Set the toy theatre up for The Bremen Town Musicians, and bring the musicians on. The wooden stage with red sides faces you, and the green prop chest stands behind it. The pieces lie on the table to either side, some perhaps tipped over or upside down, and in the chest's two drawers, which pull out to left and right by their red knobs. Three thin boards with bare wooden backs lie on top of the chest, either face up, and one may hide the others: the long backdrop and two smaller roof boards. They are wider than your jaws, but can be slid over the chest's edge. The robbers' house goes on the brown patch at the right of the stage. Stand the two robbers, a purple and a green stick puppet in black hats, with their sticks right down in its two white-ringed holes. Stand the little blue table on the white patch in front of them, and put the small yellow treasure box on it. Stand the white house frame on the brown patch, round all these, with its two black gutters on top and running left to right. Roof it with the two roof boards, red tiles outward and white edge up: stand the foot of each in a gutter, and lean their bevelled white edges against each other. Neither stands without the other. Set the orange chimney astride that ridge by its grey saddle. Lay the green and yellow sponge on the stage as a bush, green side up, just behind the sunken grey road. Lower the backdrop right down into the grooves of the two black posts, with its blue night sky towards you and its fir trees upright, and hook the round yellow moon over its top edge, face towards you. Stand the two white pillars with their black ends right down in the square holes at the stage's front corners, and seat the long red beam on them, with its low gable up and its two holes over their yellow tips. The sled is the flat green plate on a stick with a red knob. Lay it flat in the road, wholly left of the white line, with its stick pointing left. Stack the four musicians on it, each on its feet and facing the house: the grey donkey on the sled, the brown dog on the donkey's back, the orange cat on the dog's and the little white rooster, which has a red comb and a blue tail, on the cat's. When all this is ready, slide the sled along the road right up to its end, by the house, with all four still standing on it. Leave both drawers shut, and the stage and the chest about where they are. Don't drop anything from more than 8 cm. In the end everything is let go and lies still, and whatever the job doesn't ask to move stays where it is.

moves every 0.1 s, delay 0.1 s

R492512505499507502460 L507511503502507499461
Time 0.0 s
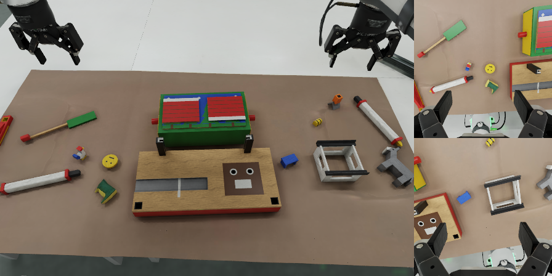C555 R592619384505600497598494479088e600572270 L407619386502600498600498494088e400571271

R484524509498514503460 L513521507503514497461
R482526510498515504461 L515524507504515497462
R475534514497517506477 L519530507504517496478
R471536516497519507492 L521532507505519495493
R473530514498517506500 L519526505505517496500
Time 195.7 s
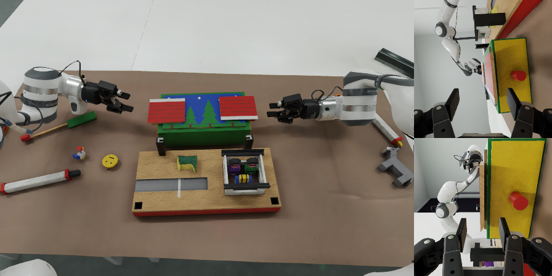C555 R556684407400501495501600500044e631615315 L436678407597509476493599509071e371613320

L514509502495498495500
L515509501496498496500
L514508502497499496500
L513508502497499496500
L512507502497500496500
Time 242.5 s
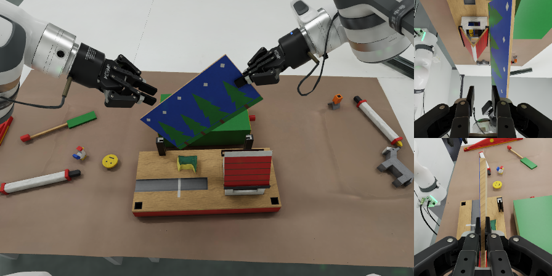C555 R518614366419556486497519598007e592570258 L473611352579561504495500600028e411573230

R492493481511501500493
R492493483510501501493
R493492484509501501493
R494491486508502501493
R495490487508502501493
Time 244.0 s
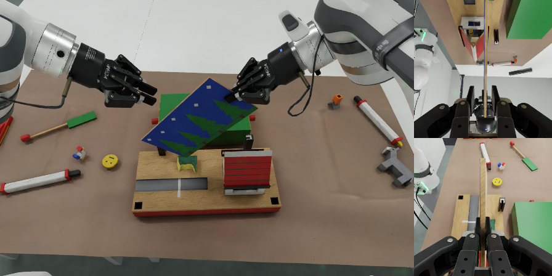C555 R512615356422562493493503600007e584570242 L473611352579561504495500600028e411573230

R500493497
R500497498
hold
hold
R500502502
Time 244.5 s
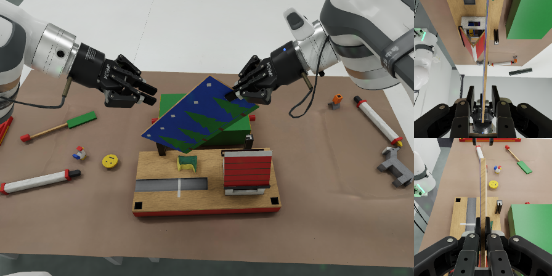C555 R512613354421561497496500600007e583571238 L473611352579561504495500600028e411573230

R499501502
R499500502
R499499502
R499499502
R499499502
R499499502
R499499502
R499499502 L504510502501501495500
R499499502 L508519504502502489500
R499498501 L512528505504503484500
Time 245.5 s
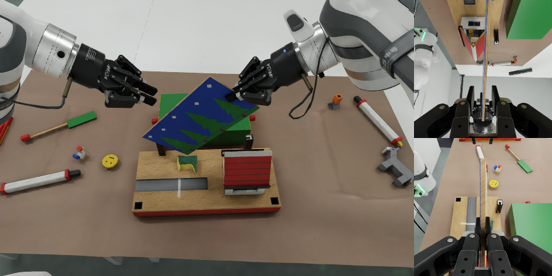C555 R513613354421561497496500600007e583571238 L473612352580560504495500600028e411573230

R499498501 L514534505504503482500
R499498500 L512526503503503486500
L515520502502502489500
L517512502502502492500
L518509502502502493500
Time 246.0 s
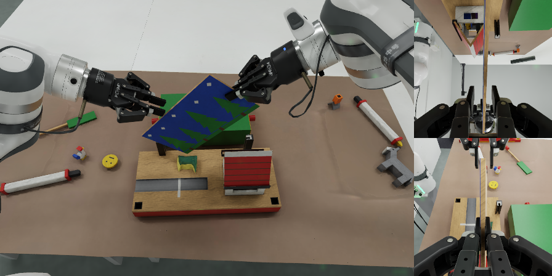C555 R513613355421561497496500600007e583571239 L477622354588547503498498600028e410572233

L514506501502501495500
L513505501502501496500
L513503501502501497500
L513502501501501497500
L514502501
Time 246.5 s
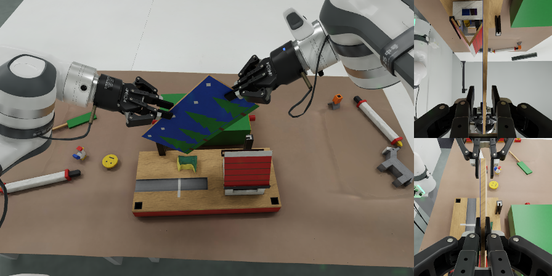C555 R512613355421561496496500600007e583571239 L481625354590544503498497600028e409572235

L513503502
L513503502
L512502502
L510501502
L507499502
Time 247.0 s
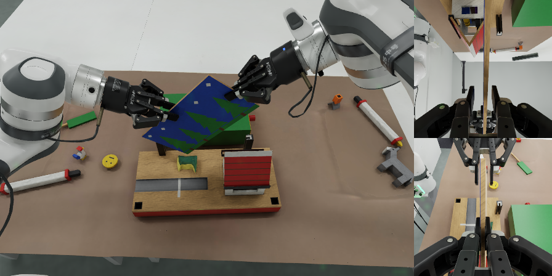C555 R512613355421561496496500600007e583571239 L484627354590544502498498600028e409572236

L505498502
L504498502
L504498502
L504498502
L504498501
L503499501
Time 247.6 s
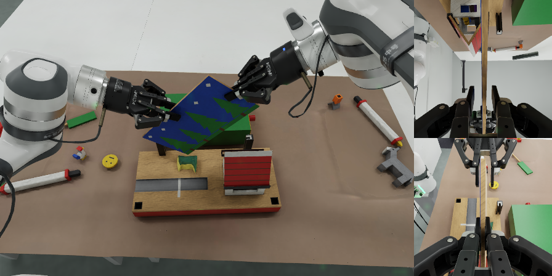C555 R512613355421561496495500600007e583571239 L485627354591542502499497600028e409571237

hold
hold
L499498500
L499498500
hold
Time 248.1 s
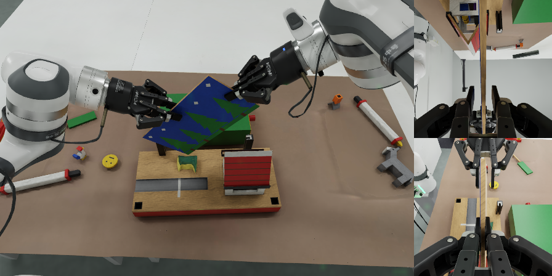C555 R512613355421561496495500600007e583571239 L486627354591541502499497600028e408571237

L500499500500500500472
L500499499500500501472
L500499499500500501474
L500499500500500501490
L500499500500500501494
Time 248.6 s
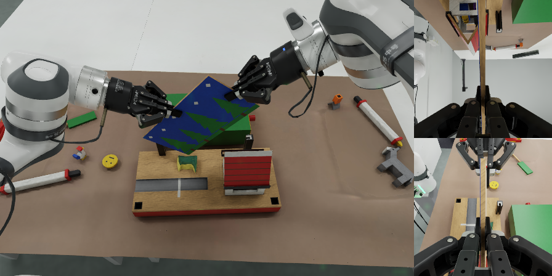C555 R512613355421561496495500600007e583571239 L486627354591541502499497600007e408571237

L500499500500500501494
L500499500500500501494
hold
hold
hold
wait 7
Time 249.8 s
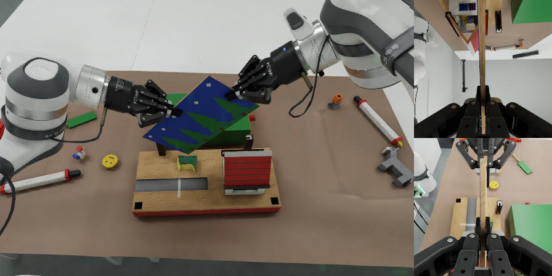C555 R512613355421561496496500600007e583571239 L486626354591542502499496600007e408571237

hold
R500501500500499500516
R500501500500499500516
R499501500500499500516
R499500500500500500506
hold
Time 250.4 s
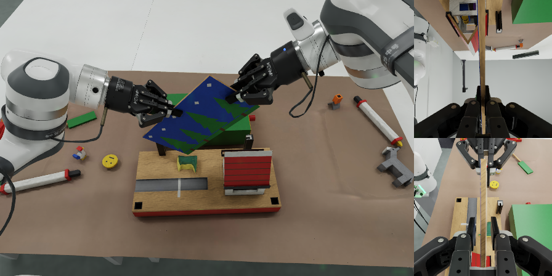C555 R513613355421561496495501600022e583571239 L486626354591542502499497600007e408571237

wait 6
R504496501
R509493501
R513489502
R517486501
R525479501
R532474502
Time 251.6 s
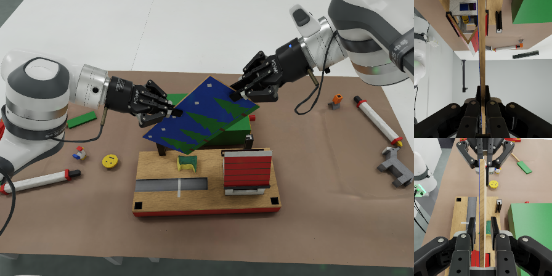C555 R516611355421561496495500600022e584571239 L486626354591542502499497600007e408571237

R537470502
R540468502
R540468502
R539468501
R538484508497506497500 L504503503500500506494
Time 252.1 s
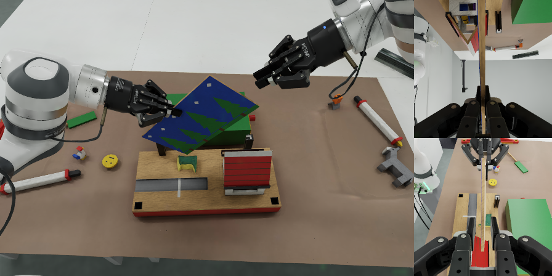C555 R529601356421561496495500600022e586570240 L486626354591542502499497600007e409571237

R539499514494511494500 L508506508499499513494
R531508514493512494500 L510505510499499514494
R530514516492514493500 L515502514499499516494
R532516519491517492500 L516503517499499517494
R528515518492516493500 L514503517499500515494
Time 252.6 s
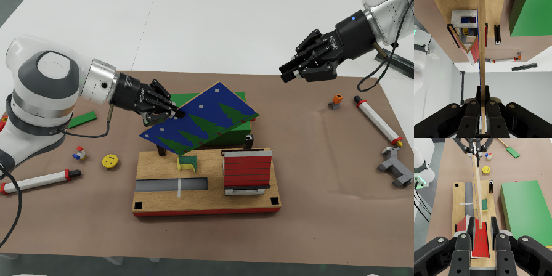C555 R543601360425566502506505600022e587570240 L487629355583556503498498600007e410572237

R530516520492517493500 L516504520499500515494
R533519521492518493500 L516506522498500516494
R528517519493516493500 L515506522498500514494
R530519520492517493500 L518505523498501514494
R532520521492519492500 L519505524498501515494
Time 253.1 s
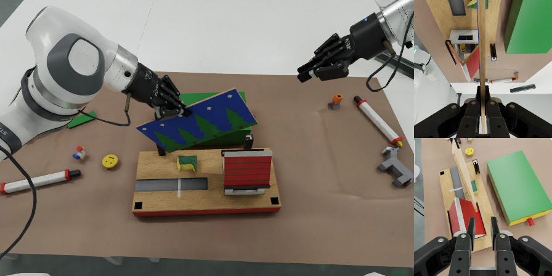C555 R555607366433573509525511596022e587570242 L491632358567574504496497600007e413571241

R528518519493517493500 L517504522498501513494
R530519520493517493500 L519503523497501513494
R532520520492518492500 L520504524497501514494
R528518518493517493500 L518503522497501512494
R529518520492518493500 L521503522497501512494
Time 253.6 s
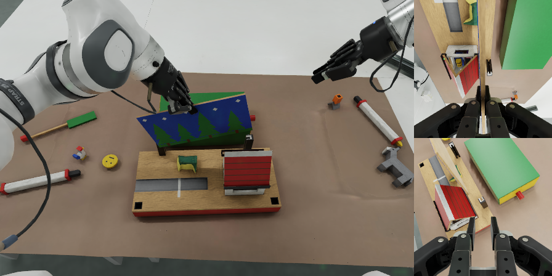C555 R567613372442581514544516589022e588569245 L494635363548588504495498600007e413571250

R532519522492519492500 L521504523497501514494
R527516520493516493500 L519504520497502512494
R529516522493517493500 L520511517496502508494
R532515524493518493500 L517519515495502506494
R528512522494516494500 L513521512495502504494
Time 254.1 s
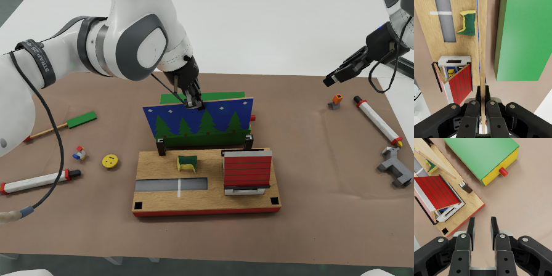C555 R579621377454587516561518577022e589569249 L498638368529595506493496600007e412571263

R529513523493517494500 L512515507495503501494
R532515525493518493500 L513508504496503499494
R527512523494516494500 L511502502497503498494
R528514524493517494500 L510499501498503499494
R531515525493518493500 L510499500498503499494
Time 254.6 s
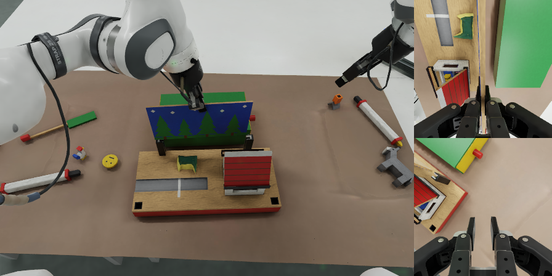C555 R591627383466593516576517563022e593569254 L499642370526596503493498600007e411572271

R527512523494516494500 L510499500498503499494
R529513525494517494500 L509501500498502498494
R531514526494518493500 L507502501
R527512523495516494500 L503502502
R528514525494517494500 L501501502
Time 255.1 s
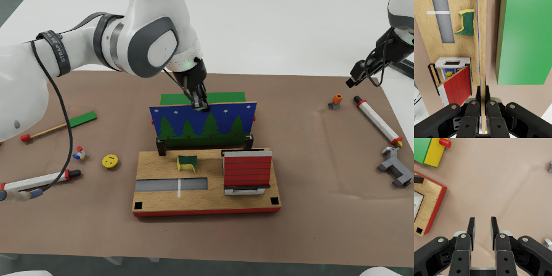C555 R603634388478597513588514546022e598570262 L501642370527596502495500600007e410573273

R531515526494518494500
R527512524495516495500
R527513525495516495500 L498498499
R527513525495516495500 L498499498
R525512523494516495500 L497499498
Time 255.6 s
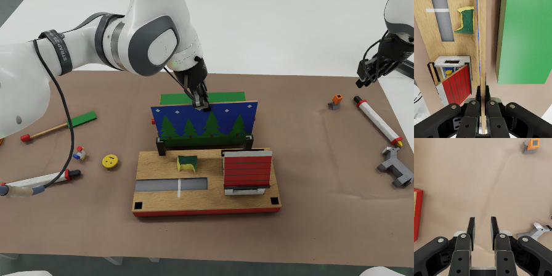C555 R616640394490599508596508528022e606572270 L502642371528596501496501600007e410573275

R515508518496512497500 L497499499
R510506515496510498500 L497499499
R508505513496509497500 L497499499
R508503511496509497500 L498499498
R506503511497508497500 L498499498
